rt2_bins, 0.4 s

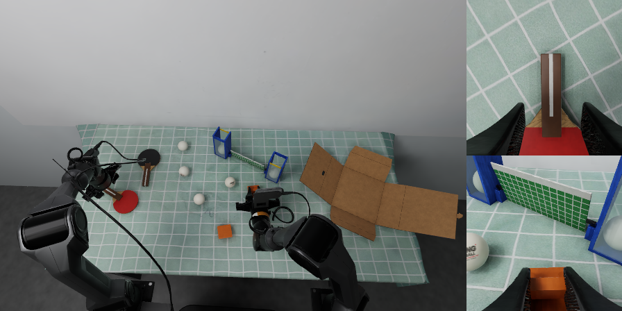R 350 -70 42, 88 12 -46, 13 -99 0, 25. L 338 445 64, 12 22 -97, 88 -48 0, 46. Camera -7 -4 911, 50 1 -87, 3 -100 0

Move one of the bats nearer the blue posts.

0 129 129 123 128 128 128 255 129 129 121 128 128 128 139
